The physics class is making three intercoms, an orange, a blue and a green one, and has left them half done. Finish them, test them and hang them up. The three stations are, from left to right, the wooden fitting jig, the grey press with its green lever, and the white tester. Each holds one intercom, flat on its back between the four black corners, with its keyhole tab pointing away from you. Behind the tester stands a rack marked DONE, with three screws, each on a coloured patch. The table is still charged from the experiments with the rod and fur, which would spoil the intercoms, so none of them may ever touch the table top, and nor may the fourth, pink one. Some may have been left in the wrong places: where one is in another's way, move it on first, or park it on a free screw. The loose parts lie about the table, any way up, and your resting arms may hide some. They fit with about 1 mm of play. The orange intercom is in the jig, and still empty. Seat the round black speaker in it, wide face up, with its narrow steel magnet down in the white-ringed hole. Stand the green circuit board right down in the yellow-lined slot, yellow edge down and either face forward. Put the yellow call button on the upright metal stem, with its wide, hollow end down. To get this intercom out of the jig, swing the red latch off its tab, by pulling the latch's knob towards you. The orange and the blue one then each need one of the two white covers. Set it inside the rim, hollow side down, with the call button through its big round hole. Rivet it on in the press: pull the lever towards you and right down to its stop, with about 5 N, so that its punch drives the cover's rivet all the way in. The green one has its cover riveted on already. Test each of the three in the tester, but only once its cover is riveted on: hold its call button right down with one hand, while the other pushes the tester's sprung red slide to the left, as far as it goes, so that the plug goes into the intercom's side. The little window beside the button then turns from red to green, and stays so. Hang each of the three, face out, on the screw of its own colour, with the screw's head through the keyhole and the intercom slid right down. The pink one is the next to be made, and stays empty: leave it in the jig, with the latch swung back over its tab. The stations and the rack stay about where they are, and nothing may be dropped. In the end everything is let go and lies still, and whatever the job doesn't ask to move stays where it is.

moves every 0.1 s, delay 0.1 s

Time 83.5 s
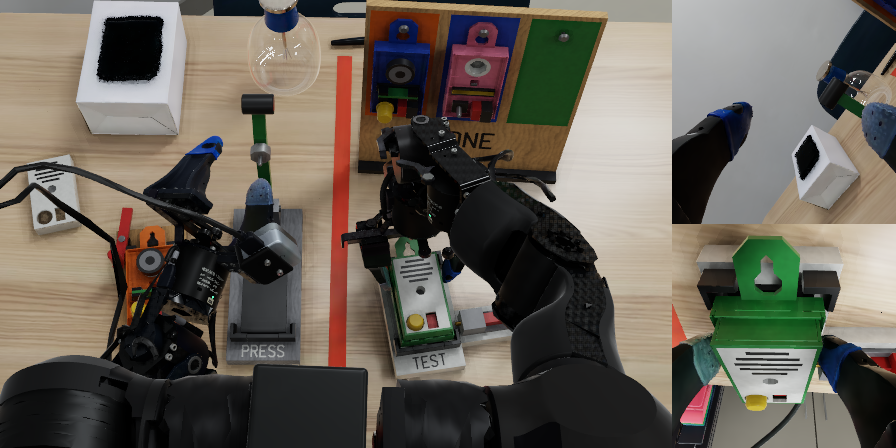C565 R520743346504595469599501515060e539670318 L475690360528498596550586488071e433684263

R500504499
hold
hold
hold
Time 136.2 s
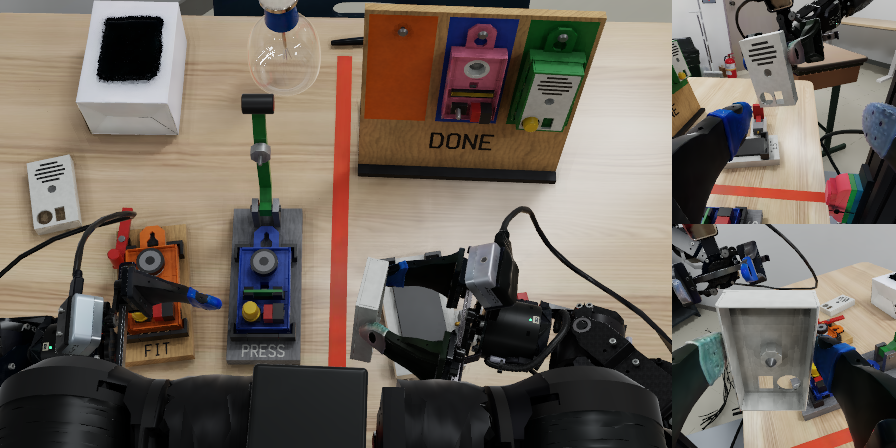C565 R501692321402498520519522596054e579667272 L474691311599489504504499400072e407659273

R461475481516489525490
R466479484514490521490 L499498503
R472482488512492517490e479517523
R485490496506496510490e491506519
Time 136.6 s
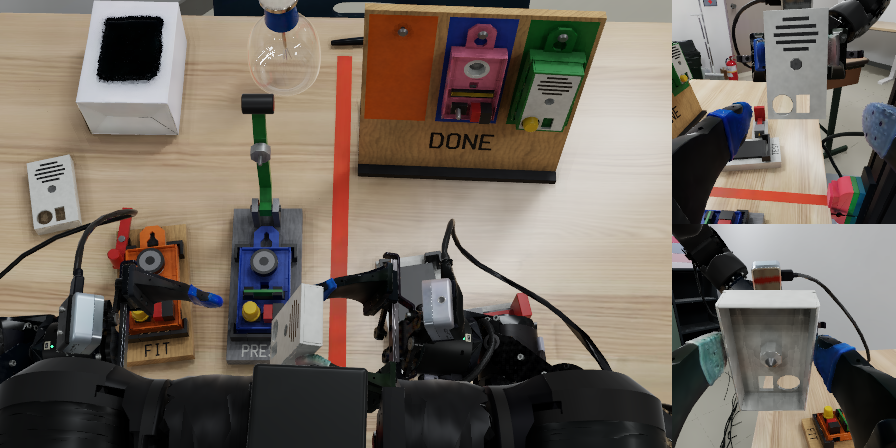C565 R487684313406465501500504600054e569678276 L474690312599489504504500400072e407658276

R495498499502498503490 Le498496505
Le498496505
hold
R500499502
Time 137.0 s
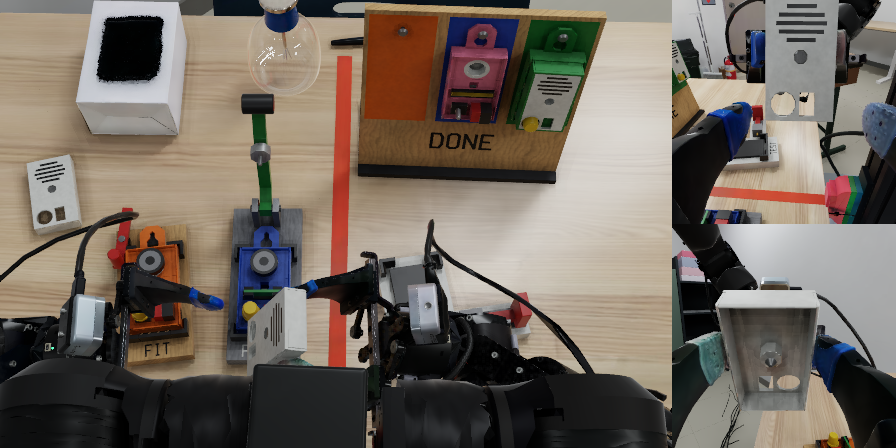C565 R484682312409460497497501600054e567679280 L475691311599489504504500400072e406657277

R500499502
hold
hold
hold
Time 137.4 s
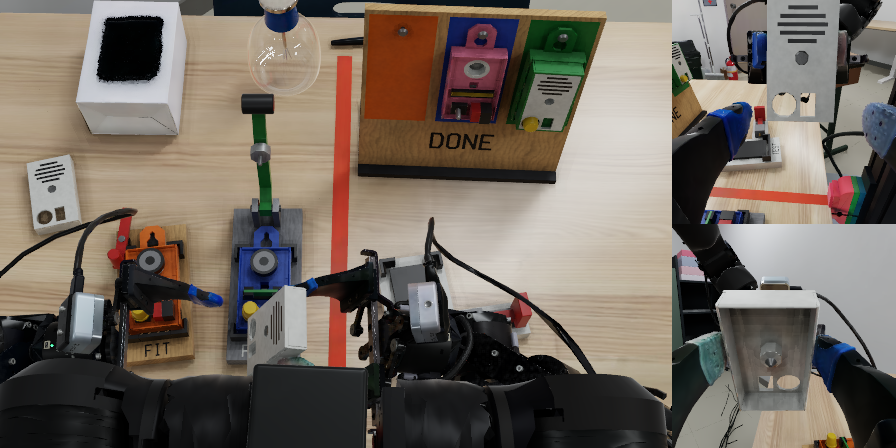C565 R484682313409460497497500600054e567679280 L474690312599489504504500400072e406657277

hold
L509500502
L516499503500501500500
L516498503
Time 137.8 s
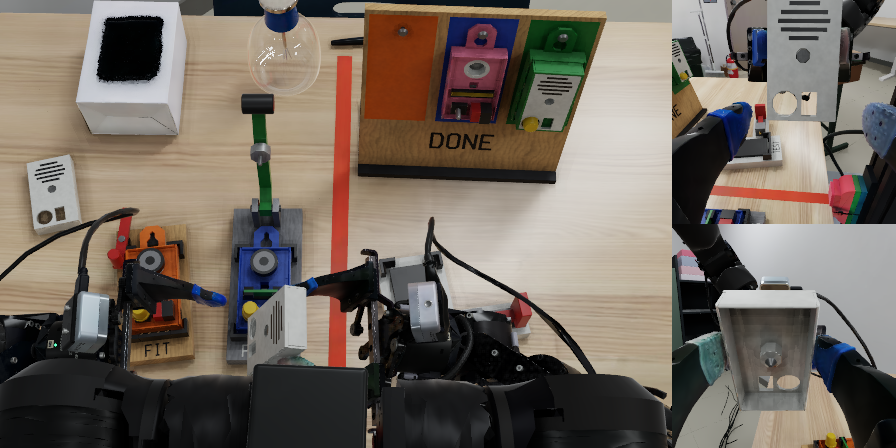C565 R484682313409460497497500600054e567679280 L476691312599491504504500400072e406657277

L513497502
L512498501e501501508
L511498500e500500510
L506499501
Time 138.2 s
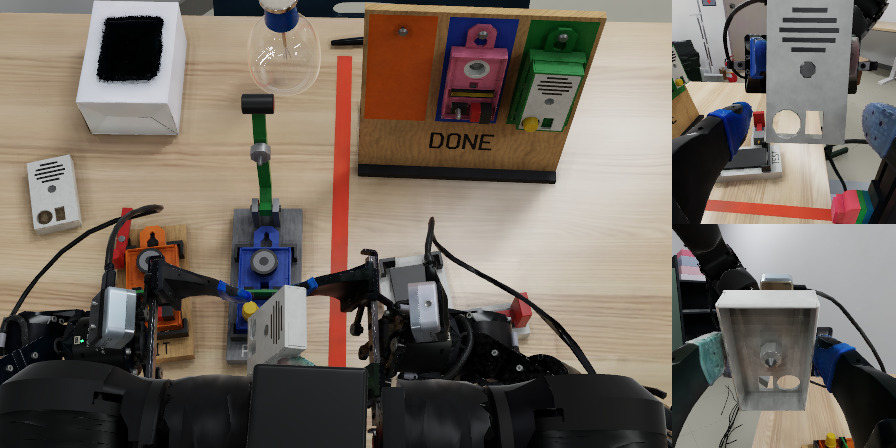C565 R484682313409460497497500600054e567679280 L482690312599489503503499400072e407659278

L504498502
L506499501
L508499500
L509499500
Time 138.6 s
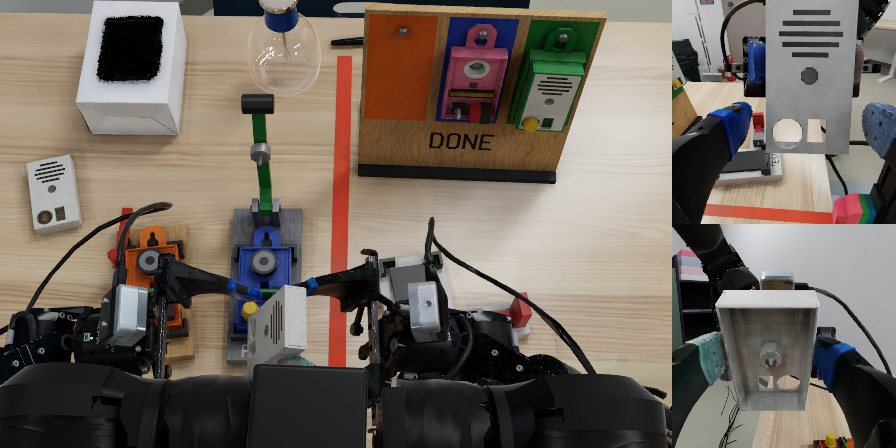C565 R484682313409460497497500600054e567679280 L483690313599490503503500400072e407659280

L507499500e500499508
L503498500500501499460e499498508
L500499500500502500460
L499499501501501500460
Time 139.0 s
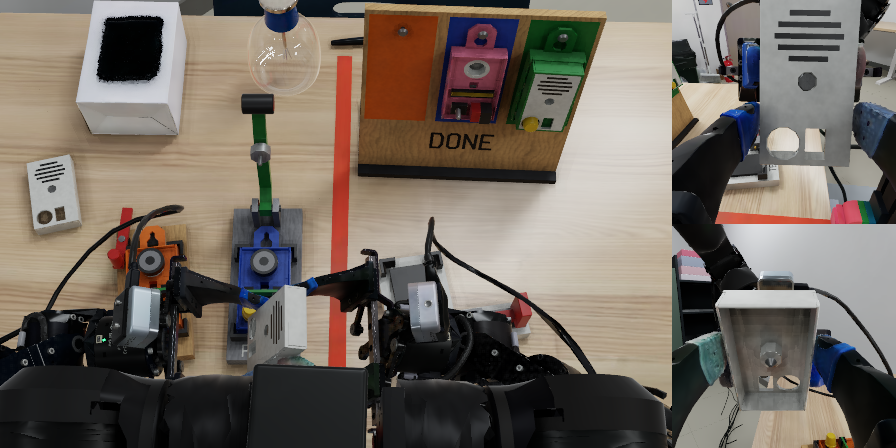C565 R484682313409460497497500600054e567679280 L486690313599490503503500400056e407659281

L500500500500500500460
L500499500500500500460
L500500500500500500460
hold
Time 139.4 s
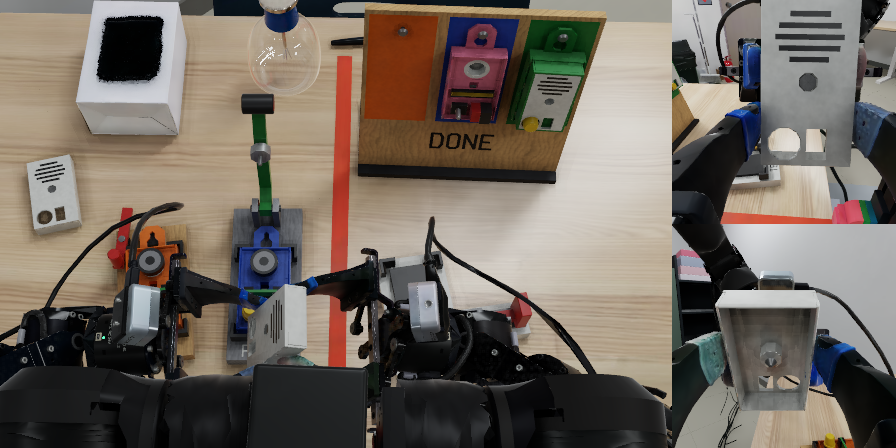C565 R484682313409460497497500600054e567679281 L486690313599490502502500400054e407659282

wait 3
R500500500500500500514
R500500500500500500512
R500501500500500500510
hold
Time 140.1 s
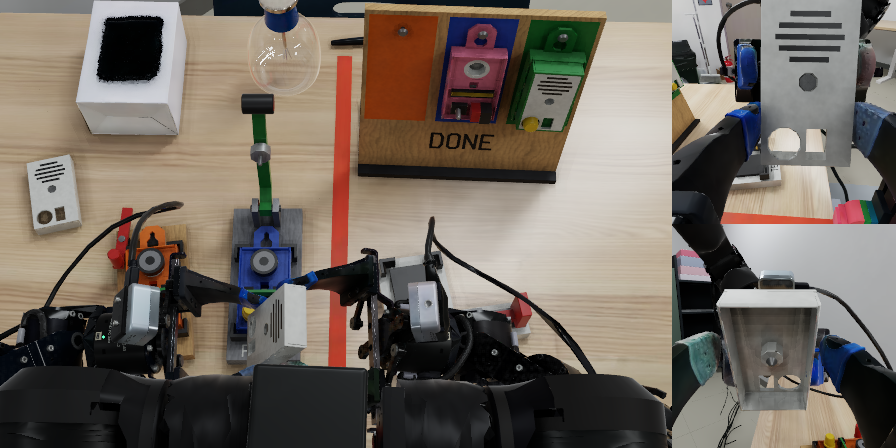C565 R484682313409460497497500600064e567679280 L486690313599490502503500400054e407659282

hold
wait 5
R514506500
R528513500
R540511496498502495500
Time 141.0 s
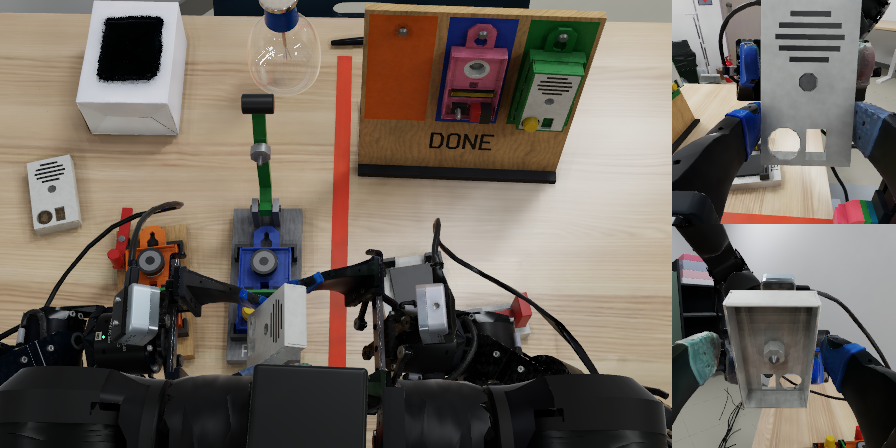C565 R487683312409458497497499600065e569678280 L486690313599490502503500400054e407659282

R545504490496503492500e536464493
R550493478493505491500e544446486
R551488470492505488500 Le499496506
R544486470492504489500 L500504505494496505490e497491505
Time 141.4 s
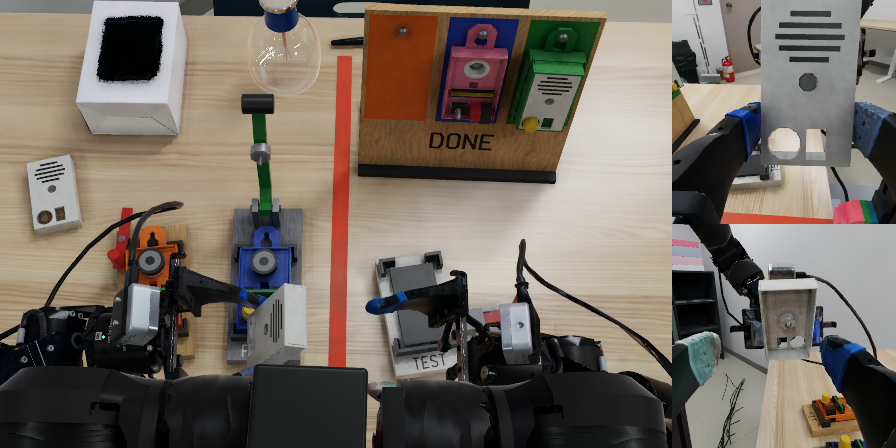C565 R506683307405468505503505600065e581663277 L486690313599490502502500400054e407659282

R536488476493504491500 L500507511488493509490
R519493487496502495500 L500510515483490513490
R506498494498500498500 L501513515479488516490
L500514515478487517490
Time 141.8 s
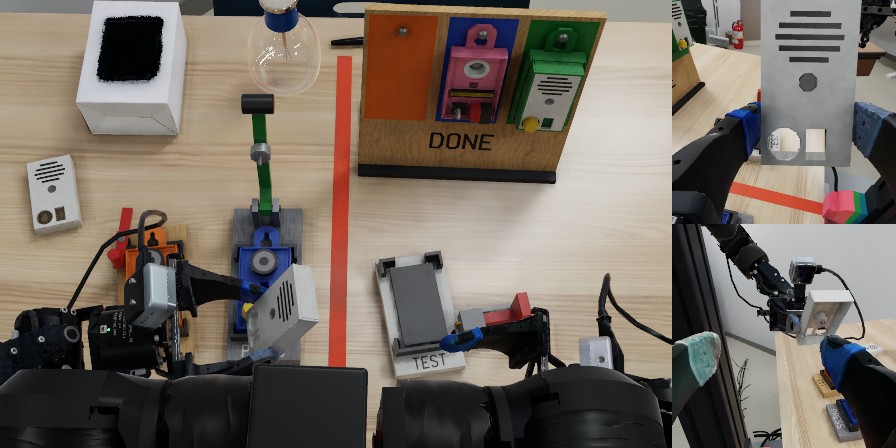C565 R518679300403478510508511599065e588645274 L486694318599506515516481403054e406655282

L500514517478486518490
L500513518479486518490
L501511517479487516490
L502510517479487516490
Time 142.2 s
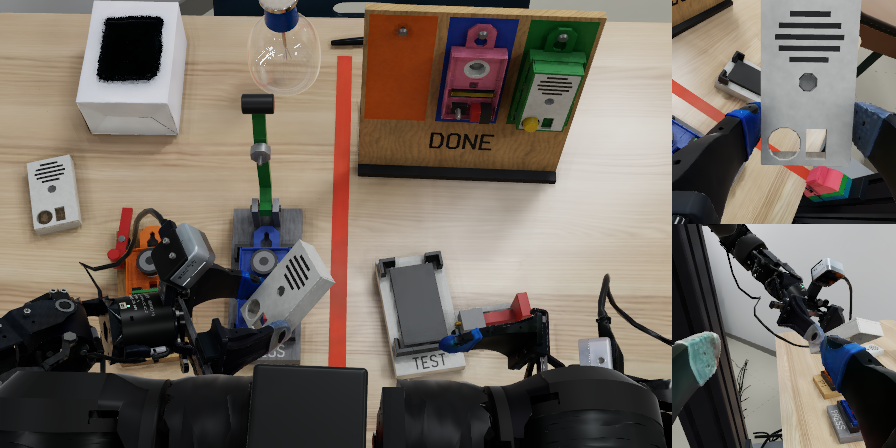C565 R518679300403478510508512599065e588645274 L486702324588539526542459419054e405652283

L504510518479487516490
L507508517479487515490
L507508517480487515490
L507510517483486515490
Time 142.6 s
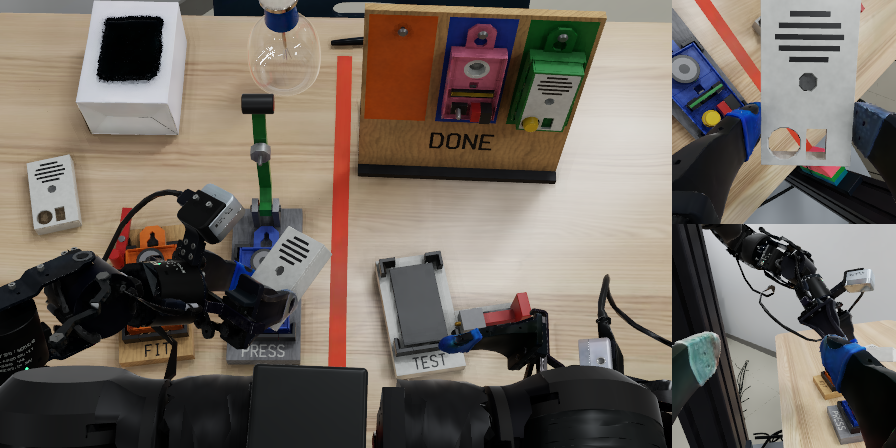C565 R518679300403477511508512599065e588645274 L484709331567569526570452446054e407656288

L506515517485485516490e525533524
L501522514492483517490e526534517
L500528511499480517490
L496535502504481518490
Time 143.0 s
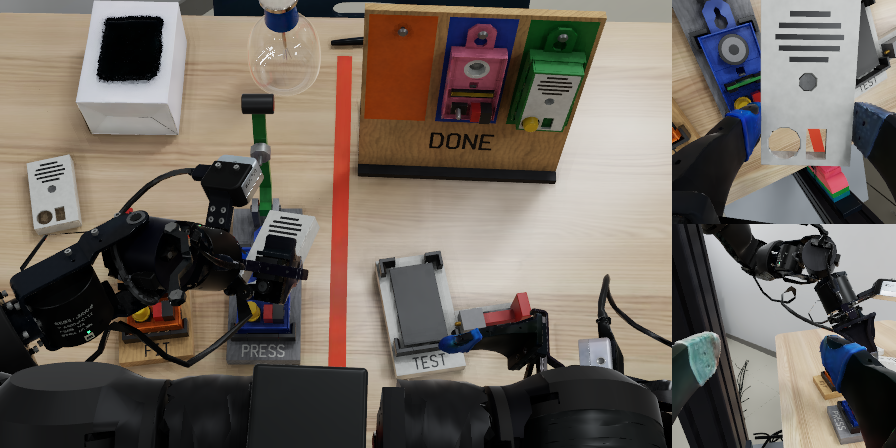C565 R518679300403477511508512599065e588645274 L482716340539587530591468474054e416668294

L495536499509483518490
L493540493507481515490
L495543487504483513490
L503534487500491506490
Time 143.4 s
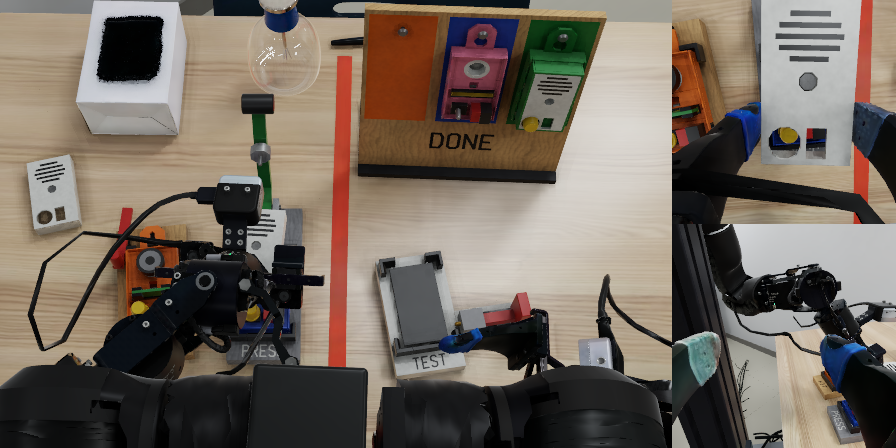C565 R518679300403477511508512599065e588645274 L476726345509587548600494493054e431684284

L507523492499497500490
L505513497e520506485
L504508498e520506485
L506506495
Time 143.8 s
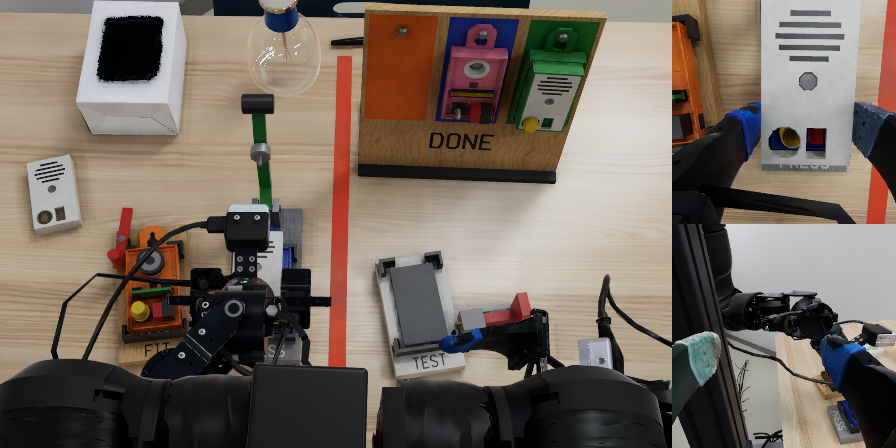C565 R518679300403477511508512599065e588645274 L476736343500587550600500501054e441689275

L505503496
L503500500
L503500500
L503499500
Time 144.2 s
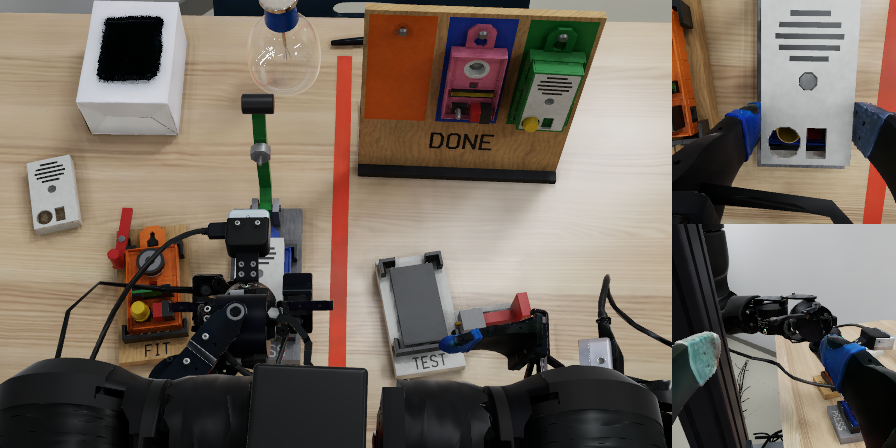C565 R518679300403477511508512599065e588645274 L476737341500587548600499502054e443690273

L503500500
L503500500
L502500500
L502500500
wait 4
L500501502
L501503504
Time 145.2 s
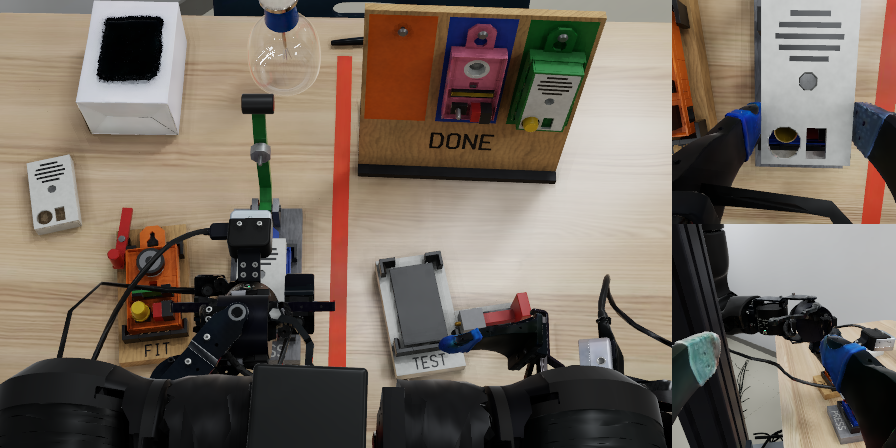C565 R518679300403477511508512599065e588645274 L477737341500587549600499501054e444690273

L500505502
L500504500e515502489
L500504499e517502487
L500505497
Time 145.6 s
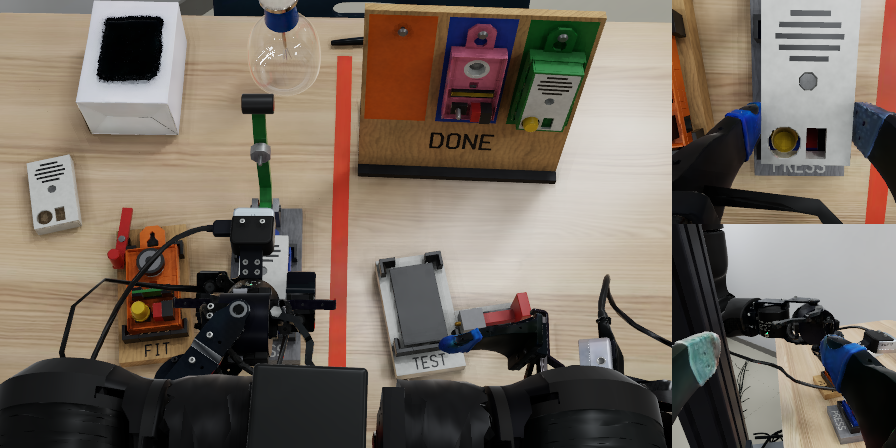C565 R518679300403477511508512599065e588645274 L477739343501587549600499500054e446690272

L501505497
L499505498
L499505499
L499504499e508500494
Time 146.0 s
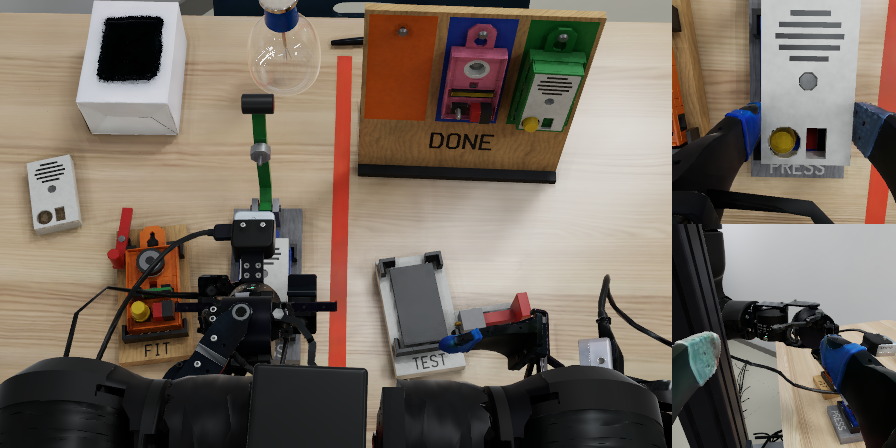C565 R518679300403477511508512599065e588645274 L477740342500587549600499501054e449690270

L499505499e509500494
L499506499
L500507499
L500500500
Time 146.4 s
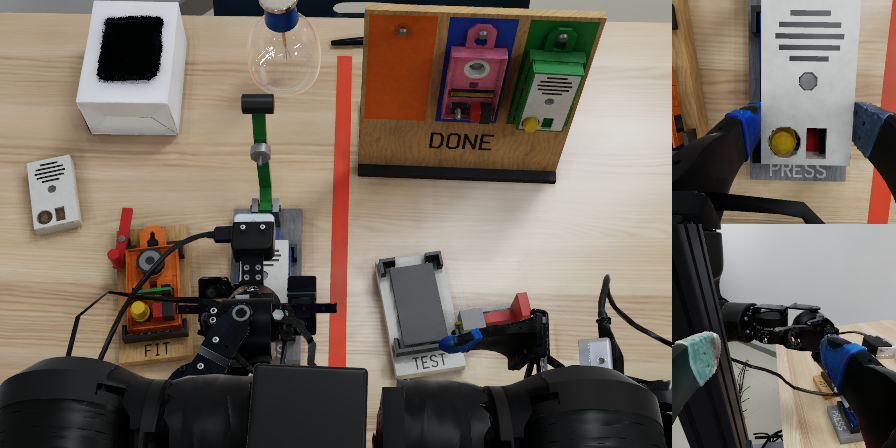C565 R518679300403477511508512599065e588645274 L477741342500587549600499501054e451691269

L500500500500500500490
L500499500
L500499499
hold
L498496499
L498491499
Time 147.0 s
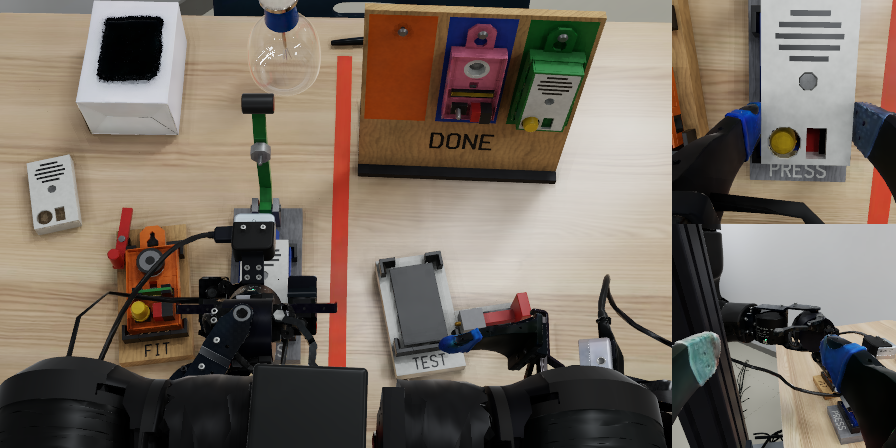C565 R518679300403477511508512599065e588645274 L477741342501587549600499501054e451691269

L498486500
L497484500
L496487500499500500490
L497491499
